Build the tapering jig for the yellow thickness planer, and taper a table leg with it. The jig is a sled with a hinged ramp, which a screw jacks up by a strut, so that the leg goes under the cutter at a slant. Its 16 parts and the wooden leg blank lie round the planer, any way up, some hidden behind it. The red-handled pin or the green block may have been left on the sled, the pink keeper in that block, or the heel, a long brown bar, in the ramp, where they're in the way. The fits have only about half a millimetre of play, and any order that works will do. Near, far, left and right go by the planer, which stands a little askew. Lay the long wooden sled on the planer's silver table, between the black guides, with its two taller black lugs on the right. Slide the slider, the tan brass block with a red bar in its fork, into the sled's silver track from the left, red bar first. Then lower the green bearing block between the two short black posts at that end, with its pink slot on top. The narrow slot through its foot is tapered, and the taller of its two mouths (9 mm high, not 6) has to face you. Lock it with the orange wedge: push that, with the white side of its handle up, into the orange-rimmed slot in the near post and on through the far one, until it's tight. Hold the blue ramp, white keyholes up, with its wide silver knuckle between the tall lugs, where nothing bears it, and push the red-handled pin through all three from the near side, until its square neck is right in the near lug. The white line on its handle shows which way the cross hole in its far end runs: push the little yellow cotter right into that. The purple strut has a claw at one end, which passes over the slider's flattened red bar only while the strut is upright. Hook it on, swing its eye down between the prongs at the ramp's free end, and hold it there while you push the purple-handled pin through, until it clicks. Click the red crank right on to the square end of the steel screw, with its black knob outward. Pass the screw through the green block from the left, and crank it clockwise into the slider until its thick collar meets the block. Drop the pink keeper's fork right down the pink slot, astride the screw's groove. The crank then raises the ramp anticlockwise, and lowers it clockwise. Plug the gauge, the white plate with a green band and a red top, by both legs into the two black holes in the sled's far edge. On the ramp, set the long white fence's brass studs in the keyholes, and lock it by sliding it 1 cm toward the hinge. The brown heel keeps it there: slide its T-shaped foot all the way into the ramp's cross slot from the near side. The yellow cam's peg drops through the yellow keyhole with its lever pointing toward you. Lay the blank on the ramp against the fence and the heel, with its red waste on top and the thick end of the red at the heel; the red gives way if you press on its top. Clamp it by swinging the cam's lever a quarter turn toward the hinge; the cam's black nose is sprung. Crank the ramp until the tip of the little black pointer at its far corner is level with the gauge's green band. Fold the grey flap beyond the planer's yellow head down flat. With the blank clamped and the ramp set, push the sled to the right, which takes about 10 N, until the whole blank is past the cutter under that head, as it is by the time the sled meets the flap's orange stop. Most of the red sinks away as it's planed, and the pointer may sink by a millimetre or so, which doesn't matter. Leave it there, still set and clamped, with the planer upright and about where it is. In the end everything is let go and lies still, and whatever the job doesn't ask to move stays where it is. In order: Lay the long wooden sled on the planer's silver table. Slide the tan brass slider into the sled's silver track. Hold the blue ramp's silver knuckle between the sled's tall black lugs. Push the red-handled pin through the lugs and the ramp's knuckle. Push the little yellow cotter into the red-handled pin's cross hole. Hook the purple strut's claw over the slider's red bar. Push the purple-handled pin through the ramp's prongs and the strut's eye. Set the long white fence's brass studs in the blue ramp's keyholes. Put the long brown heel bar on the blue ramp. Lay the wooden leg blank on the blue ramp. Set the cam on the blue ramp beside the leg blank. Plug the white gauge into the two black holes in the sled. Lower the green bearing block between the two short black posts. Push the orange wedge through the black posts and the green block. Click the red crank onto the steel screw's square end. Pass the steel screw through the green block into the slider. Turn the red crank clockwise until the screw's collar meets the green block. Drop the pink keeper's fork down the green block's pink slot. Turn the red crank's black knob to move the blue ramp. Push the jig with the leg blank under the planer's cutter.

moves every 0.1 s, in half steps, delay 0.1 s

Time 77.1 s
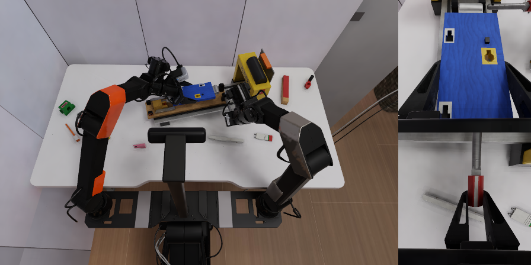C562 R539700373489589544597500524018 L503695398583552518523497403076

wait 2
L500504503
L501506504501500502490
L505512507
L508520504
L509524503
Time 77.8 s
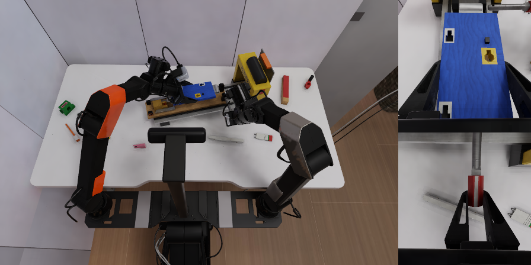C562 R539700373489589544597500524018 L503696399583552518523497403076

L510524500
L510520498
L510516498
L512512499
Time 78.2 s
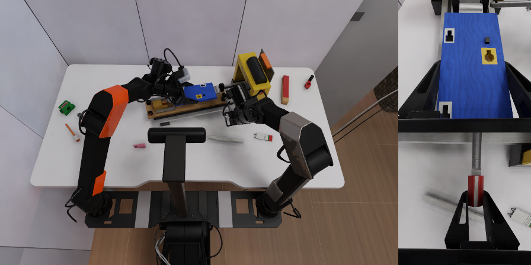C562 R539700373489589544597500524018 L505698399583552518523497403076

L513508501
L514506502
L510508500
L506508498
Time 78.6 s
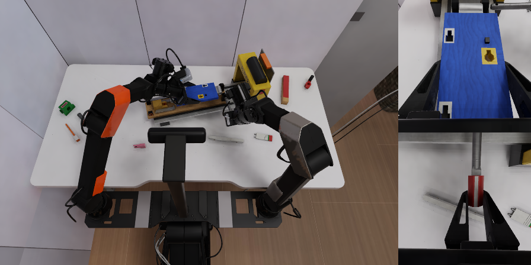C562 R539700373489589544597500524018 L506698400583552518523498403076

L502508499
L502508499
L502508499
L502508499
L502506499
L502504499
